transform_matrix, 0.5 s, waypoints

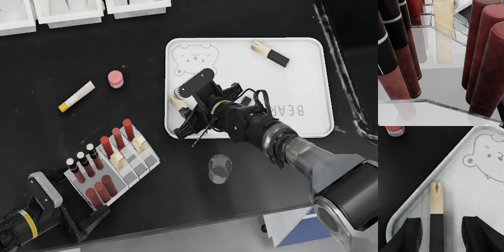R 445 -81 69, 59 31 -74, 52 -85 5, 33. L 312 167 27, 47 -78 -41, -85 -52 1, 93. Camera 0 8 968, 41 -7 -91, -17 -99 0
right matrix: 0.620 0.518 0.590 0.445 0.416 -0.854 0.313 -0.081 0.666 0.052 -0.744 0.069; gripper: 0.033
left matrix: 0.222 -0.852 0.474 0.312 -0.349 -0.524 -0.777 0.167 0.911 0.007 -0.413 0.027; gripper: 0.093

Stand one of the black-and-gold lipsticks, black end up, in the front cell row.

right matrix: 0.648 0.537 0.541 0.442 0.431 -0.843 0.321 -0.080 0.628 0.026 -0.778 0.058
left matrix: 0.223 -0.852 0.475 0.312 -0.348 -0.524 -0.777 0.167 0.911 0.008 -0.413 0.027; gripper: 0.086
